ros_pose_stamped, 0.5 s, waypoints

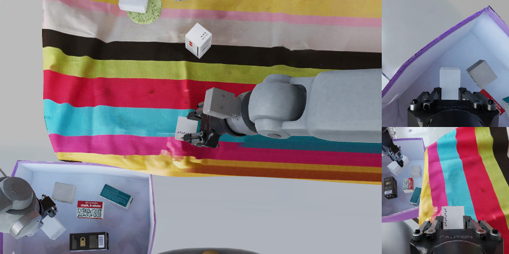R 394 59 67, 10 52 -85, 98 -19 0, 35. L 229 371 -106, 0 0 -100, 68 -73 0, 30. Camera 100 48 1222, 25 0 -97, 0 -100 0
right_pose: {position: {x: 0.3945, y: 0.0589, z: 0.0666}, orientation: {x: -0.740, y: -0.614, z: -0.212, w: 0.174}}
right_gripper: {position: 0.0345}
left_pose: {position: {x: 0.2291, y: 0.3713, z: -0.1060}, orientation: {x: -0.931, y: -0.366, z: -0.001, w: 0.002}}
left_gripper: {position: 0.0300}

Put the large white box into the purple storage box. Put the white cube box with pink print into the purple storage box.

right_pose: {position: {x: 0.3949, y: 0.0589, z: 0.0668}, orientation: {x: -0.740, y: -0.614, z: -0.213, w: 0.174}}
right_gripper: {position: 0.0000}
left_pose: {position: {x: 0.2283, y: 0.3708, z: -0.1230}, orientation: {x: -0.931, y: -0.365, z: -0.001, w: 0.002}}
left_gripper: {position: 0.0000}
